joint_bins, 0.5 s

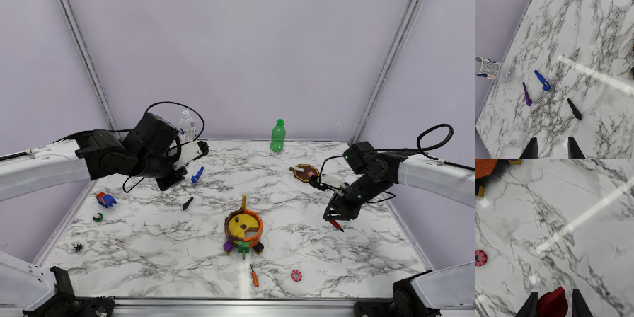R joints 17 77 53 -54 -21 -34, 232 -269 114, 10 40 -91, 80 -57 -16, 24. L joints -49 79 70 -40 -18 25, 287 150 236, 66 -26 -70, -72 -47 -51, 27. Camera -174 1 659, 77 -1 -64, 0 -100 1

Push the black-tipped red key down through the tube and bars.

173 156 155 125 119 178 37 103 142 131 156 103 161 75
